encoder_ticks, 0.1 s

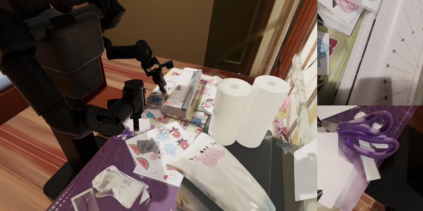R joints -45 -8 97 -90 52 -32 77, 185 84 25, -1 -1 -100, -53 85 0, 89. L joints 39 6 36 -124 24 65 -2, 177 461 9, 41 19 -89, 41 -91 0, 79. Camera 597 -502 754, -33 69 -65, 90 43 -1
1534,1958,3157,1024,2643,1685,2923,89,2495,2114,2454,633,2326,2786,2024,79

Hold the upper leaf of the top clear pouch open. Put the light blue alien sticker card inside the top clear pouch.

1534,1958,3157,1024,2643,1685,2923,69,2495,2114,2454,633,2326,2786,2024,62
